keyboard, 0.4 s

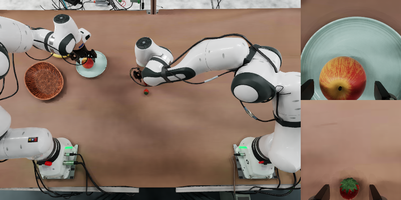R -35 987 494, 0 100 0, 100 0 1, 60. L -406 971 615, -1 100 1, 99 1 12, 89. Camera 1024, -1 94 35, 100 1 0

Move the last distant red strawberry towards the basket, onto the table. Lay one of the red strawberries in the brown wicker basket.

R> d52 r10 w21 e7 x1 L> d27 r32 s14
